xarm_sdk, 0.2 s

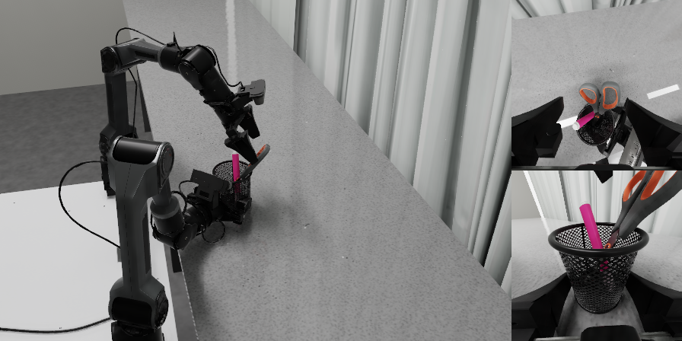R 243 -7 31, 69 69 -21, 71 -71 -2, 83. L 294 -10 171, 48 -20 -85, -32 -95 4, 99. Camera 26 -1061 808, 21 81 -55, 97 -26 0
right.set_servo_cartesian([242.6, -7.0, 31.3, -174.6, -77.6, 39.7])
right.set_gripper_position(707)
left.set_servo_cartesian([294.4, -9.6, 170.9, 177.5, -31.2, -17.5])
left.set_gripper_position(846)

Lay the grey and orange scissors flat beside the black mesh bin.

right.set_servo_cartesian([242.5, -7.8, 26.6, -176.1, -76.5, 41.0])
right.set_gripper_position(359)
left.set_servo_cartesian([288.9, -13.9, 183.6, 174.0, -32.4, -16.2])
left.set_gripper_position(850)
